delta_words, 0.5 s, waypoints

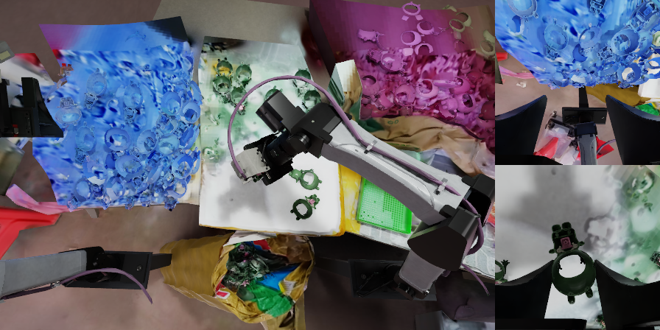R 51 579 210, -46 88 -10, -50 -17 85, 58. L -430 394 216, 0 90 44, 100 0 -1, 87. Camera 705, 0 94 34, 100 0 0

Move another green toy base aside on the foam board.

R right 120 up 3 away 75 tipaway 1 cw 12 tipleft 1 close 16 L right 0 tipaway 0
